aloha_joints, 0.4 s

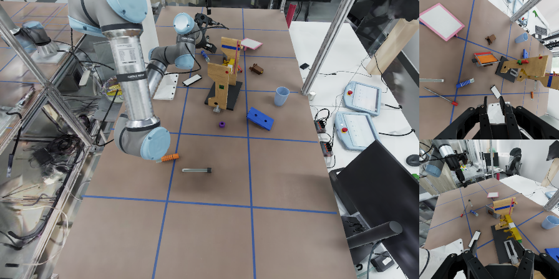R joints 32 -76 135 -63 108 18, 336 -114 367, 22 65 -73, 90 -43 -10, 88. L joints -52 -83 -138 -116 -132 -81, 328 323 345, 9 -45 -89, 17 -87 46, 33. Camera 414 -1141 1008, -3 58 -82, 100 6 0
[-0.903, -1.441, -2.403, -2.031, -2.309, -1.406, 0.38, 0.555, -1.331, 2.354, -1.094, 1.882, 0.322, 1.00]

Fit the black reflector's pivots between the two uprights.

[-0.903, -1.441, -2.403, -2.031, -2.309, -1.406, 0.37, 0.395, -0.742, 2.124, -1.942, 1.824, 0.391, 1.00]
